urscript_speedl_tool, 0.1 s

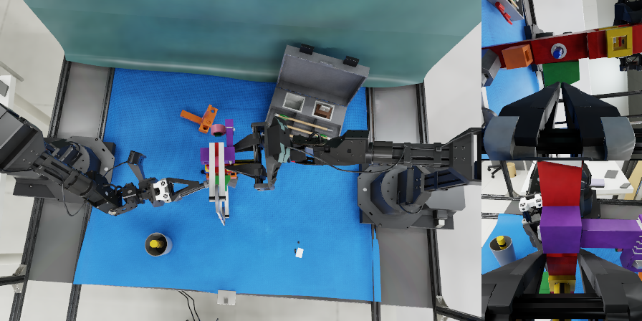R -18 756 199, -97 25 -4, -4 0 100, 30. L -107 864 161, 97 2 25, 6 -99 -14, 0. Camera 1047, 1 97 25, 100 -1 0

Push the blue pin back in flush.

speedl(in_tool([-0.001, 0.022, -0.011, -0.08, 0.01, 0.01]), a=5) # right
rq_move(255) # right
speedl(in_tool([0.043, -0.011, 0.010, -0.05, -0.11, 0.16]), a=5) # left
rq_move(255) # left
